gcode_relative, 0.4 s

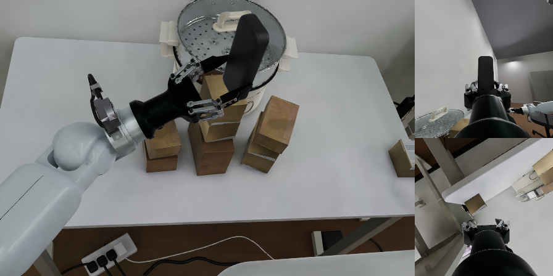R 423 -582 107, 99 1 -11, 5 86 50, 82. L 451 20 423, 30 -89 35, -95 -32 0, 62. Camera 8 202 915, 52 -19 -83, -11 -98 16

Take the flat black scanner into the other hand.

T1 G91 G1 X0.4 Y0.5 Z0.5 A44.8 B1.2 C-3.9 S83.4
T2 G91 G1 X-10.4 Y-26.3 Z-34.7 A0.1 B0.1 C-5.6 S21.2
